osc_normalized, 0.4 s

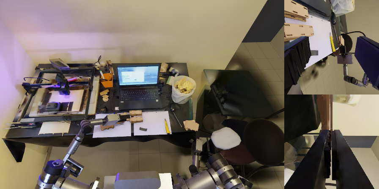R 368 -477 18, 96 -29 -2, 2 0 100, 2. L 453 75 161, 29 -88 -39, -15 -44 89, 60. Camera -90 -8 1263, 56 -3 -83, -5 -100 1

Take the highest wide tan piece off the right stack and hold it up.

[-0.051, 0.009, -0.001, 0.000, 0.000, 0.000, 0.99, 0.000, 0.000, 0.000, 0.000, 0.000, 0.000, -0.68]
